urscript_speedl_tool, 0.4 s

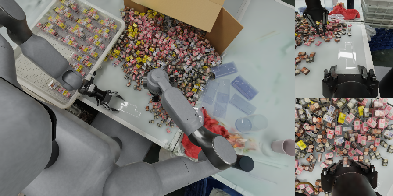R 44 989 243, 0 100 0, -4 0 -100, 15. L -150 997 201, 71 64 -29, -38 1 -92, 66. Camera 1007, 0 97 24, 100 0 0

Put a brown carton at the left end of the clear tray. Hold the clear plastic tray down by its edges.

speedl(in_tool([-0.070, 0.027, -0.073, -0.05, -0.09, -0.50]), a=5) # right
rq_move(222) # right
speedl(in_tool([0.000, 0.000, 0.000, 0.00, 0.00, 0.00]), a=5) # left
rq_move(77) # left
